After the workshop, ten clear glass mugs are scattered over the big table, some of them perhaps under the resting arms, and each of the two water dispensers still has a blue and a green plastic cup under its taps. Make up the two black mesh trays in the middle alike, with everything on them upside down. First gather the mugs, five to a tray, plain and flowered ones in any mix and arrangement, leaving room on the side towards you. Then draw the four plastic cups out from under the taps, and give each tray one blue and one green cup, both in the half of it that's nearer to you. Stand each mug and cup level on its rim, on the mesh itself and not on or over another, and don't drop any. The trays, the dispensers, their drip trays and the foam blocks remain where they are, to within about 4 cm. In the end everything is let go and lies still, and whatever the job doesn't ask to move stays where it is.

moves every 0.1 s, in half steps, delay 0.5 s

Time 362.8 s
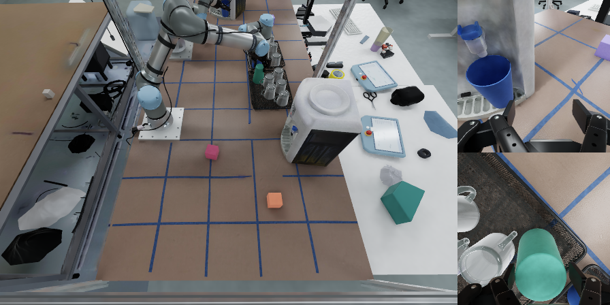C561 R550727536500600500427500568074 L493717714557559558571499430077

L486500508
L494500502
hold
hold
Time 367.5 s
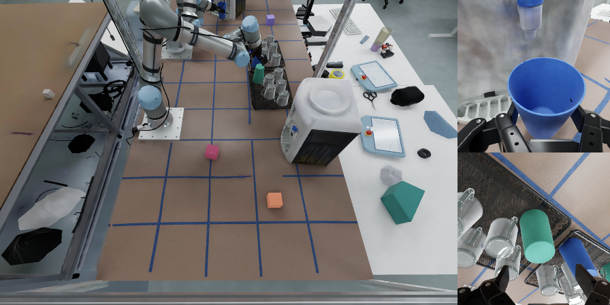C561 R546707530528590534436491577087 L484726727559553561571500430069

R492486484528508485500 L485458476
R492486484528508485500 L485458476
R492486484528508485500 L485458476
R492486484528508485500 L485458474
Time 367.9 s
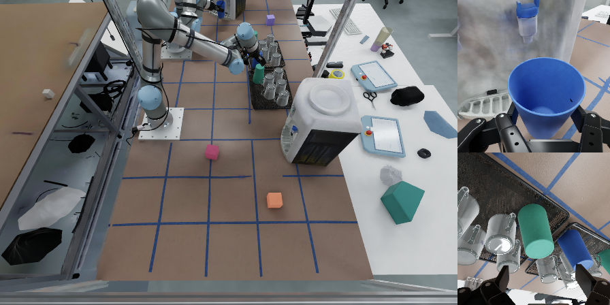C561 R546706529535583543438486577087 L482723724559553561571500430069

R494486486528508485500 L485458474
R494484486528508485500 L487460474
R492480482536508483500 L487460476
R490478480544510481500 L487460476
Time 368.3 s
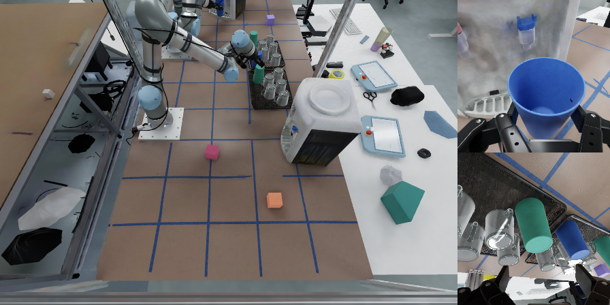C561 R544704527542575551440480578087 L480717720559553561571500430069

R487472476552510477500 L485460476
R485470474556510477500 L485458476
R483466472559510475500 L485458474
R481466472561508475500 L485458474
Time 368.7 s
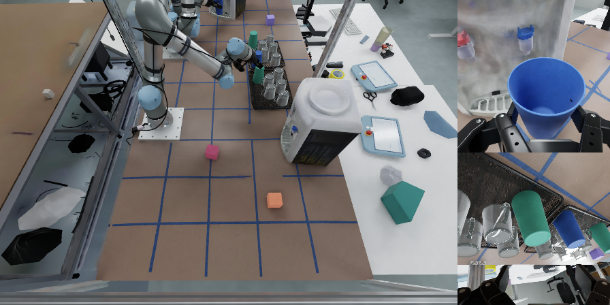C561 R544701525549565558441475577087 L478712717559553561571500430069

R481466472561506475500 L485460474
R479466472561506475500 L485460474
R479466472561504475500 L485460476
R477468470562502477500 L485460476
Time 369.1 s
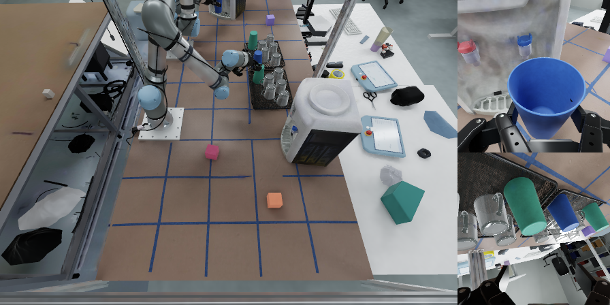C561 R543698523556549567442466574087 L477708715559553561571500430069

R484476478548500481500 L490470482
R486486484532500487500 L494478486
R490496490518500494500 L496488492
R496500494510500498500 L498494496
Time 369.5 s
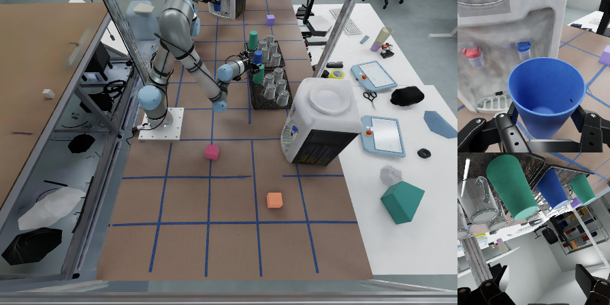C561 R541694520562524574440454565087 L475703712559553561571500430069

R498502496 L500496498
hold
hold
hold
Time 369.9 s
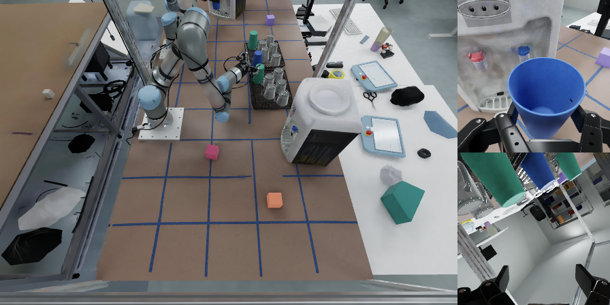C561 R539690518564503577436447555087 L474700710559553561571500430069

hold
L506500498498502500490
L524500493494504496490
L554500485486510492490
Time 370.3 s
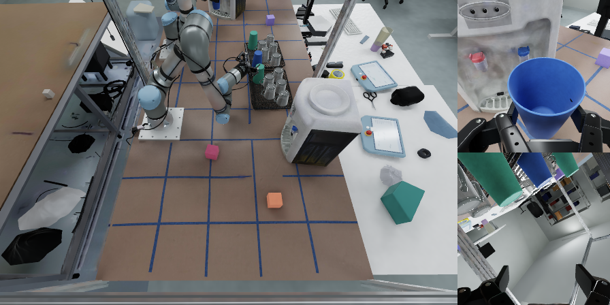C561 R539690517564500577436445553087 L473699709559553561571500430069

L591500470476518489490
L631502451466526485490
L668502428454532481490
L702500398444538481490
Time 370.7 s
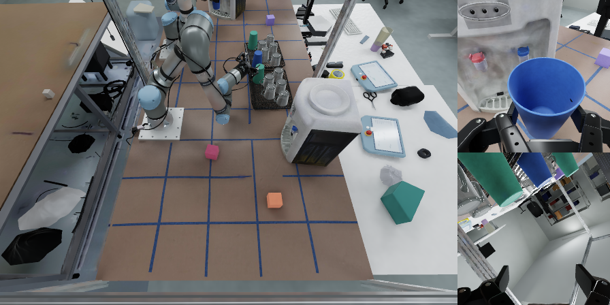C561 R539690517564500577436445553087 L474699709560553560571500430069

L729500363434544483490
L684500382446536487490
L695498350440538491490
L706496310432540497490
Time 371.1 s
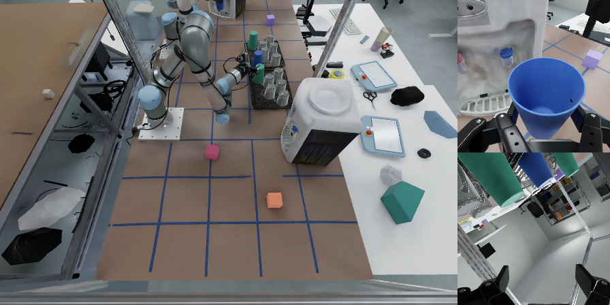C561 R539690517564500577436445554087 L483699706566555552566491426069

L665496340446532499490
L680494292436536505490
L629496339454528507490
L645494287444534513490
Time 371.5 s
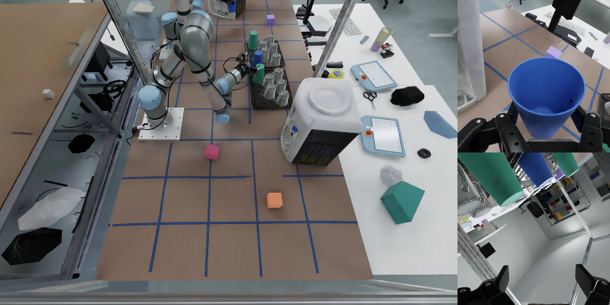C561 R539690517564500577436445554087 L507699693576559526552467421069

L652492231436538521490
L621494271448532519490
L620490217441536527490
L583492286458526521490
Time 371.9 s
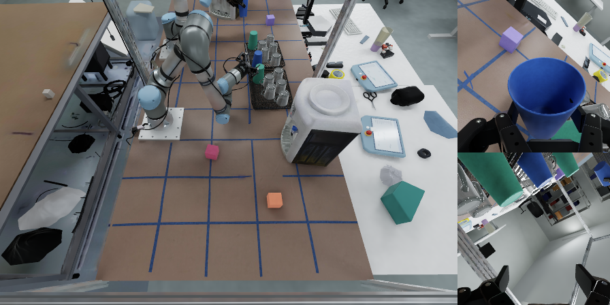C561 R539690517564500577436445554087 L532698669578562496539446426069

L580490232453530531490
L556492295465522525490
L550490237459528533490
L534492297469522527490
